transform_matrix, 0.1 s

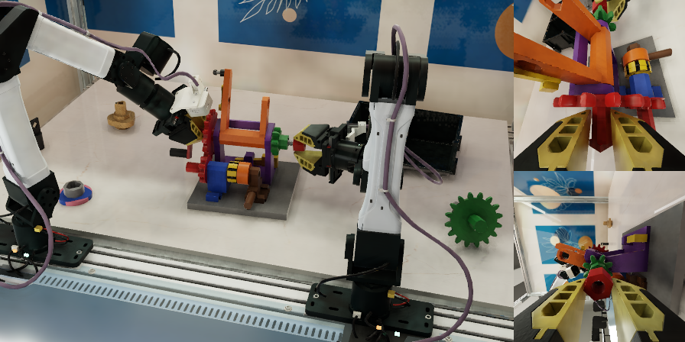R 310 -115 117, 25 97 -5, -1 -5 -100, 30. L 301 86 121, 34 -65 -68, -92 -7 -39, 22. Camera -816 -344 756, 82 23 -52, 27 -96 0
right matrix: 0.968 -0.010 0.251 0.310 -0.251 -0.054 0.967 -0.115 0.004 -0.998 -0.055 0.117; gripper: 0.030
left matrix: -0.211 -0.917 0.339 0.301 -0.757 -0.066 -0.650 0.086 0.618 -0.393 -0.680 0.121; gripper: 0.022

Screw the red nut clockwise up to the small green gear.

right matrix: 0.954 -0.195 0.228 0.310 -0.244 -0.061 0.968 -0.114 -0.175 -0.979 -0.106 0.121; gripper: 0.000
left matrix: -0.210 -0.917 0.338 0.300 -0.757 -0.066 -0.650 0.086 0.618 -0.393 -0.681 0.121; gripper: 0.000
